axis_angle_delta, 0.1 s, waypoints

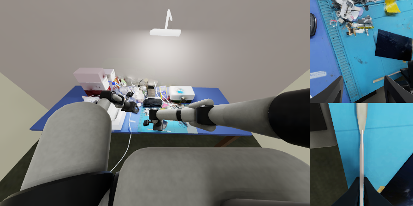R 430 31 18, -2 -12 -99, 99 -11 0, 4. L 516 207 158, 31 -48 -82, -30 -87 40, 45. Base. Camera 62 61 698, 70 0 -72, 0 -100 0

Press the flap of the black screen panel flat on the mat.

right position: 0.0 0.0 0.0; rotation: -0.77 0.10 -0.63 0.9; gripper: 1.3
left position: 0.0 0.0 0.1; rotation: -0.47 0.01 -0.88 0.2; gripper: 4.5
base: 0.0 0.0 0.0
